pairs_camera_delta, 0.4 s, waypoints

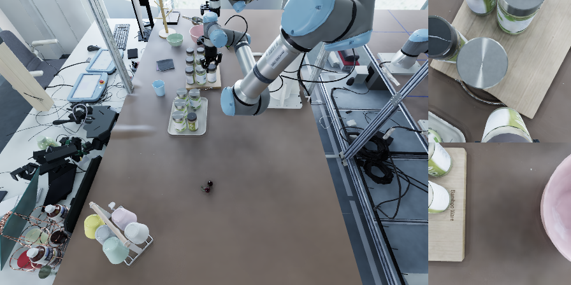R 6 -806 1599, 1 57 82, -6 -82 57, 86. L -17 -447 1353, 1 58 82, 86 -42 29, 58. Camera 1018, -1 -57 -82

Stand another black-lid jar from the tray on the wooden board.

R: position x=+0 y=+0 z=+0 rotation rx=+0.0 ry=+0.0 rz=+0.1 grip=-1 | L: position x=+14 y=-72 z=+70 rotation rx=+0.5 ry=+20.6 rz=+29.4 grip=-40
